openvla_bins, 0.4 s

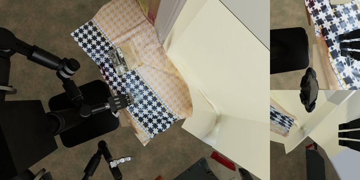R -5 512 983, 86 -32 40, -38 -92 7, 114, tips -112 -40 144, -161 -174 131, -136 -196 131, -109 -214 123. L -126 134 1150, -39 19 90, 50 -78 38, 114, tips -112 43 144, -160 171 121, -134 194 123, -107 212 121. Camera 1200, 0 -4 -100

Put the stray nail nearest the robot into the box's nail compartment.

128 128 128 128 128 128 255 128 128 128 128 128 128 128 128 128 128 128 128 120 118 128 129 128 132 255 128 128 128 128 128 128 128 128 128 128 128 128
